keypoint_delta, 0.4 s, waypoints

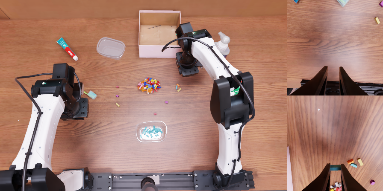R 166 852 411, -1 100 1, 22 1 -97, 15. L -232 769 201, 1 100 -1, 100 -1 6, 19. Camera 909, 0 94 34, 100 0 0

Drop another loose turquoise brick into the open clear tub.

R442466388492501486514500507 L500500500504500500496500500
